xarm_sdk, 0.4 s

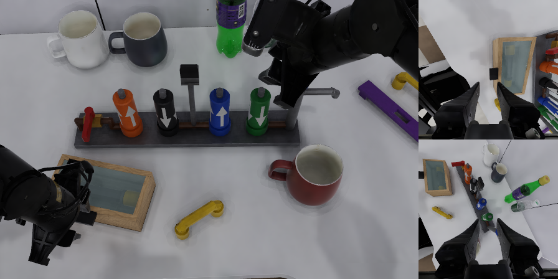R 369 -86 258, 42 40 -81, 89 -36 28, 33. L 192 206 103, 14 -4 -99, 96 -24 15, 34. Camera -23 -13 719, 50 3 -86, 2 -100 -2
right.set_servo_cartesian([369.1, -86.3, 257.9, 161.3, -30.6, 77.8])
right.set_gripper_position(283)
left.set_servo_cartesian([192.0, 205.7, 103.2, 171.3, 0.4, 75.9])
left.set_gripper_position(288)

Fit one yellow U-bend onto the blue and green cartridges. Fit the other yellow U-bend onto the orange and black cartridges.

right.set_servo_cartesian([389.2, -135.1, 231.1, 165.0, -31.3, 72.3])
right.set_gripper_position(293)
left.set_servo_cartesian([195.8, 190.0, 104.6, 168.0, 1.0, 66.6])
left.set_gripper_position(291)
